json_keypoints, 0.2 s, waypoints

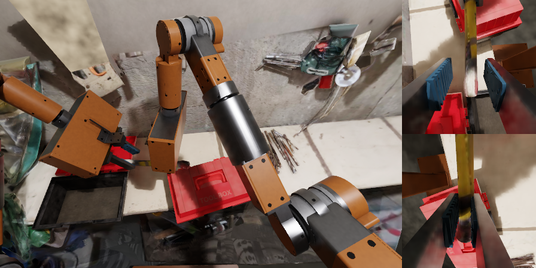R 471 -15 148, -16 9 -98, 98 -9 -17, 12. L 481 87 155, -3 -52 -85, -100 7 -1, 34. Camera 253 -85 566, 59 -1 -81, -1 -100 0
{"right": {"points": [490.4, -26.4, 266.0, 455.4, -13.8, 150.8, 486.7, -16.6, 145.4]}, "left": {"points": [484.5, 148.9, 257.3, 454.0, 88.5, 154.6, 508.2, 84.7, 155.1]}}

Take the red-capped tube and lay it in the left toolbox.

{"right": {"points": [490.5, -24.3, 266.0, 460.8, -12.3, 149.9, 481.3, -14.1, 146.3]}, "left": {"points": [482.3, 135.0, 250.2, 468.9, 78.8, 144.5, 489.1, 77.4, 144.6]}}
